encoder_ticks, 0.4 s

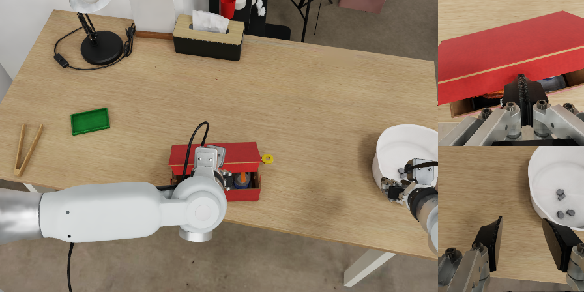R joints 90 21 -120 103 130 -41 28, 583 -381 232, 61 2 -79, 3 -100 0, 43. L joints 135 63 -108 -104 -153 7 -73, 573 26 179, 57 0 -82, 1 -100 0, 0. Camera 170 -43 1049, 48 7 -88, 15 -99 0
3071,2290,678,3217,3524,1583,2366,43,3588,2768,822,868,304,2126,1214,0

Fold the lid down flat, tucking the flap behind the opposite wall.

3071,2290,678,3217,3524,1583,2366,44,3600,2770,831,879,318,2124,1227,0
